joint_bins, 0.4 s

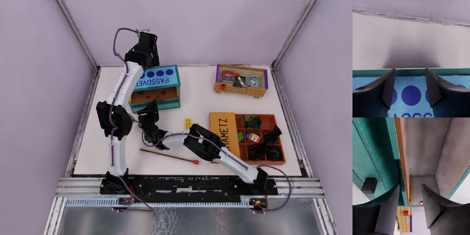R joints 65 151 102 50 56 -90, 396 170 109, 99 16 0, 0 -1 100, 42. L joints -17 123 129 -46 -20 -16, 551 190 252, 78 12 -61, 15 -99 1, 53. Camera -159 29 954, 49 3 -87, 1 -100 -2

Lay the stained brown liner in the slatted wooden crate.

124 133 139 122 124 128 118 128 128 128 128 128 128 152
